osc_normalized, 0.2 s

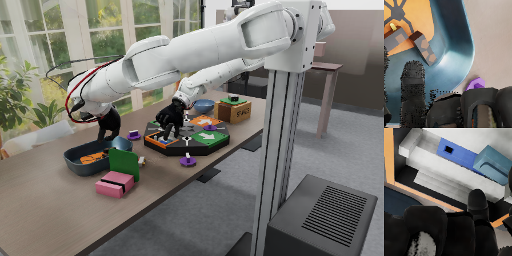R 428 108 49, -23 6 -97, -26 -97 0, 30, tips -11 -134 195, 2 -160 189, 0 -131 118, 8 -123 102, 20 -127 101. L 528 364 104, 25 34 -91, 32 -91 -25, 25, tips -29 144 189, -13 166 183, -19 132 96, -3 134 89, 8 132 78. Camera -325 938 550, 56 -73 -38, -79 -61 0

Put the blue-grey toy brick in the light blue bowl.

[0.002, 0.000, -0.031, 0.000, 0.000, 0.000, 0.33, 0.000, 0.000, 0.000, 0.000, 0.000, 0.000, 0.000, 0.000, 0.000, 0.000, 0.000, 0.000, 0.000, 0.000, 0.000, 0.000, 0.000, 0.000, 0.000, 0.000, 0.000, 0.41, 0.000, 0.000, 0.000, 0.000, 0.000, 0.000, 0.000, 0.000, 0.000, 0.000, 0.000, 0.000, 0.000, 0.000, 0.000]
